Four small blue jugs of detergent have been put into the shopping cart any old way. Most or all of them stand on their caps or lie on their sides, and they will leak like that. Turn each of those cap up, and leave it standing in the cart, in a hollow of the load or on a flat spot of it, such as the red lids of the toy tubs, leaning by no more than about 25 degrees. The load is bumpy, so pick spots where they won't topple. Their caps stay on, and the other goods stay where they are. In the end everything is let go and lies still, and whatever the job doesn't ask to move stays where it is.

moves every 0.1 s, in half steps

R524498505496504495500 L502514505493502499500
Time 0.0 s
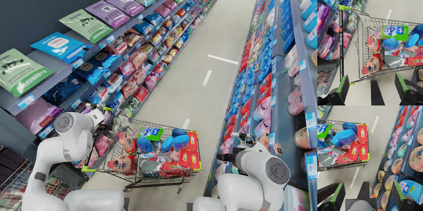C551 R589692326505588546600498492088e560680187 L423694364504588546600498495088e430646215

R547498508493508488500 L505526511484502498500
R577496512488512483500 L508544518477504497500
R599492516484514479500 L512554523470508496500
R611490519482516479500 L517556530465510494500
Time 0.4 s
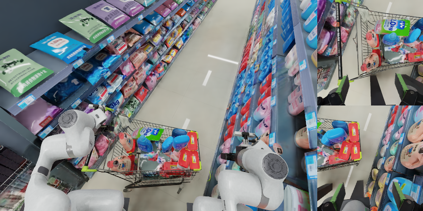C551 R597693326515589542599490487088e558675189 L423701365505592539600497494088e429642220

R589488518484512483500 L516538528471508493500
R583492531479502483500 L523546532467510490500
R581494541476492480500 L530556533466512487500
R570494541479490481500 L527550527468512488500
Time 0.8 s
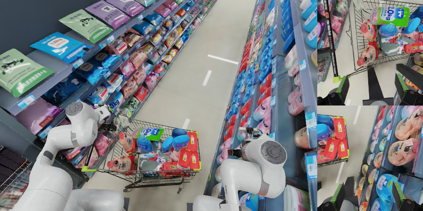C551 R608693329524591534597480486088e556662196 L426709368510596525599492491088e427632233

R559500555477482482500 L533560531467512484500
R553504566475476483500 L538566532465512480500
R543504564478474484500 L534558529470512481500
R535510574476472484500 L539562529469512479500
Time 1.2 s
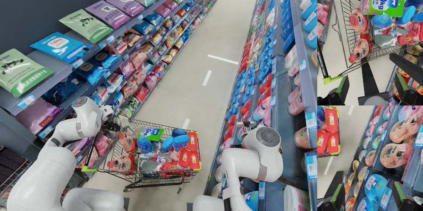C551 R615695336529592526596471498088e559648205 L430719371518598510598483488088e424625249

R529516581476468484500 L544564531469512474500
R524514575479470487500 L542556527473512477500
R516520582480466489500 L545560528474512474500
R510524587478462490500 L550564529472512471500
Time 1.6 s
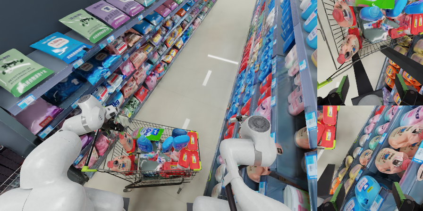C551 R617700346531593521593466515088e564638216 L436729373530595496594470486088e424622265

R506520578483466490500 L545552524477510473500
R497526582483464490500 L546554526477508473500
R492530586483462490500 L552556525478508470500
R491526578483466492500 L549546522481508471500
